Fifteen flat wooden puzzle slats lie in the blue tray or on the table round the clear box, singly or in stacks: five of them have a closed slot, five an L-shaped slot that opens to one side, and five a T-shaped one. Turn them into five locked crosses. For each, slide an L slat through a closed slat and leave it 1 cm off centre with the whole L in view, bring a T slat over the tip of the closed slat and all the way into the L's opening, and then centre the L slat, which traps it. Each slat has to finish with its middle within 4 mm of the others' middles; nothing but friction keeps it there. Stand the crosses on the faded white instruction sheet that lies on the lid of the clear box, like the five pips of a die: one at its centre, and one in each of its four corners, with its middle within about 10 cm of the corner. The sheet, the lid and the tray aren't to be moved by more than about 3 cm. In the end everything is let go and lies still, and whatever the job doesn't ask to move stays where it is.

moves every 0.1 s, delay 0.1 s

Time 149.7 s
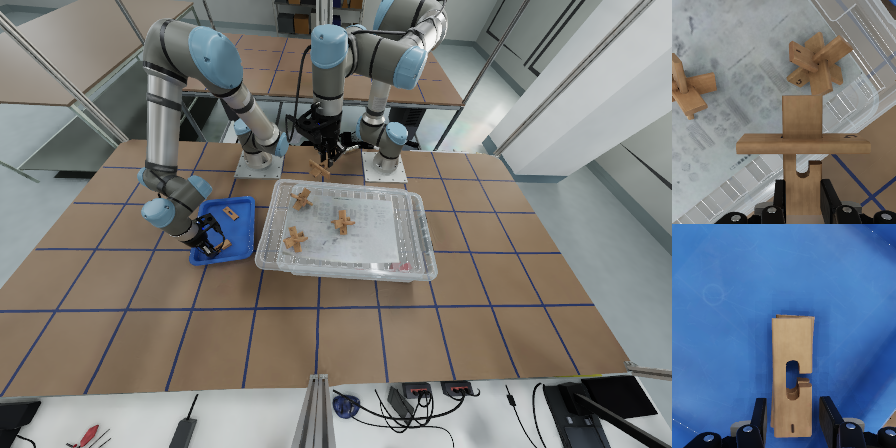C560 R382694325500600500571500429043 L502612377500600500424500565028

R500503500500500500460
R500502500500500500460
R500501500500500500463
R500500500500500500464
R500500500500500500471
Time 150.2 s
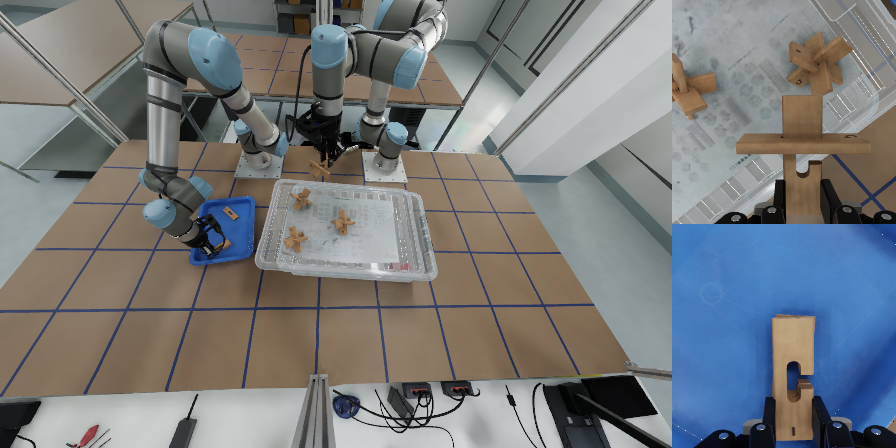C560 R382695325500600500570500429029 L502612377500600500424500565028

R500500500500500500471
R500500500500500500471
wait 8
R500496501 L499500500500498500490
R500492501 L498500500500495500490
R501476501 L497500501500488500490
R502461500500500499490 L495500502500482500490
R508439500501499496490 L493500503500471500490
R515422501502499494490 L491500504501461500490
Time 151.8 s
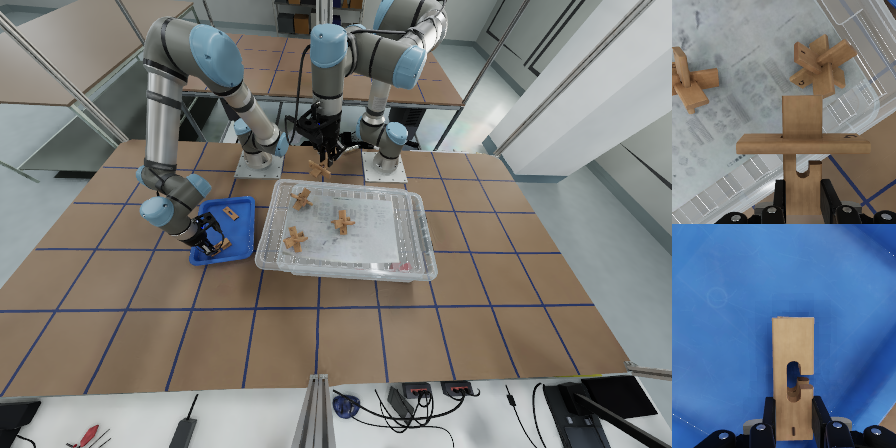C560 R383691326500600501570500429029 L501611377500600500419500558028

R527409503504498489490 L489500504501453500490
R538400505506497485490 L487500504501448500490
R551398508508497480490 L486500503501446500490
R561398510509497477490 L486500502501444500490
R571402512511497475490 L486501500501444500490
